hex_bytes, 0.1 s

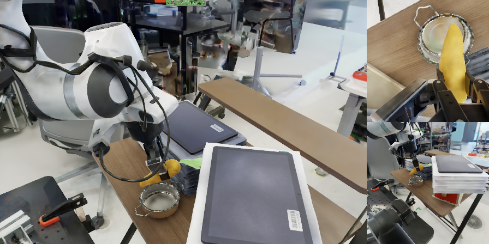R -46 460 550, 26 97 4, -12 -1 99, 30. Camera 572, 0 51 86, 100 0 0

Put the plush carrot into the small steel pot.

804800804800800800FF5
